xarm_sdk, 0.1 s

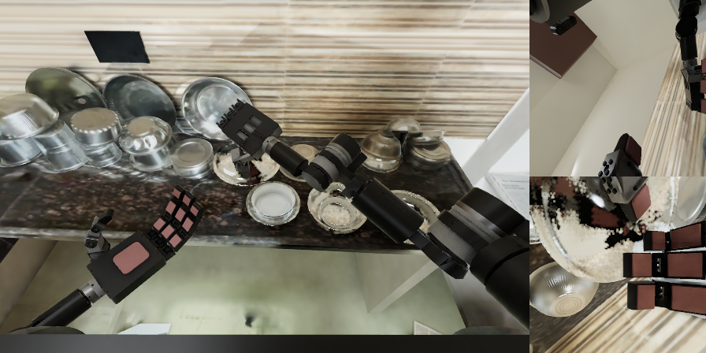R 708 73 139, 9 75 -65, 100 -8 5, 5, tips -22 93 159, -24 120 149, -37 112 100, -33 131 76. L 425 315 204, 90 22 39, -16 97 -18, 118, tips -32 -93 163, 55 -218 212, 50 -244 186, 47 -261 153. Base. Camera 110 1 685, 66 1 -75, 0 -100 -1
right.set_servo_cartesian([707.6, 73.2, 138.8, 175.5, -49.3, 88.9])
right.set_gripper_position(37)
right.move_thumb(-22.4, 92.8, 158.8)
right.move_index(-24.2, 120.0, 148.5)
right.move_middle(-36.8, 111.6, 100.0)
right.move_ring(-33.2, 131.1, 76.3)
left.set_servo_cartesian([425.1, 314.6, 203.8, -24.9, 64.8, -13.5])
left.set_gripper_position(819)
left.move_thumb(-31.6, -92.7, 162.9)
left.move_index(55.1, -218.3, 211.9)
left.move_middle(50.4, -244.1, 185.9)
left.move_ring(46.9, -261.0, 153.0)
base.move(0.0, 0.0, 0.0)

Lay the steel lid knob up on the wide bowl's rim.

right.set_servo_cartesian([707.5, 73.5, 138.6, 175.5, -49.3, 88.9])
right.set_gripper_position(27)
right.move_thumb(-21.9, 92.9, 158.8)
right.move_index(-24.4, 120.4, 148.9)
right.move_middle(-36.8, 111.5, 100.0)
right.move_ring(-33.1, 130.8, 76.0)
left.set_servo_cartesian([425.2, 314.6, 203.9, -25.1, 64.7, -13.7])
left.set_gripper_position(817)
left.move_thumb(-31.7, -93.1, 162.1)
left.move_index(55.6, -218.4, 211.9)
left.move_middle(50.8, -244.2, 185.9)
left.move_ring(47.0, -261.1, 153.0)
base.move(-9.3, -1.2, 0.0)
